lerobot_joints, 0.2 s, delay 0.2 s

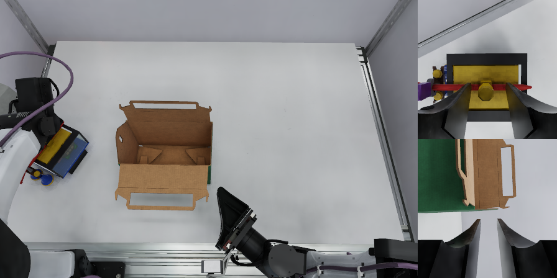R joints 80 78 6 74 30 -90, 164 -36 189, 64 77 3, 1 -4 100, 24. L joints 7 87 65 -36 -39 -45, 338 435 146, 32 67 -67, 90 -44 0, 41. Camera 1 -7 860, 42 0 -91, 1 -100 0
{"right_j1.pos": 80.4, "right_j2.pos": 77.9, "right_j3.pos": 6.4, "right_j4.pos": 73.9, "right_j5.pos": 30.2, "right_j6.pos": -89.5, "right_grip.pos": 26, "left_j1.pos": 7.2, "left_j2.pos": 86.6, "left_j3.pos": 64.5, "left_j4.pos": -36.0, "left_j5.pos": -38.7, "left_j6.pos": -45.0, "left_grip.pos": 46}

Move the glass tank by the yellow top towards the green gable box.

{"right_j1.pos": 81.3, "right_j2.pos": 74.7, "right_j3.pos": 6.1, "right_j4.pos": 68.8, "right_j5.pos": 31.5, "right_j6.pos": -89.4, "right_grip.pos": 26, "left_j1.pos": 7.1, "left_j2.pos": 86.7, "left_j3.pos": 63.1, "left_j4.pos": -35.1, "left_j5.pos": -38.8, "left_j6.pos": -45.2, "left_grip.pos": 47}
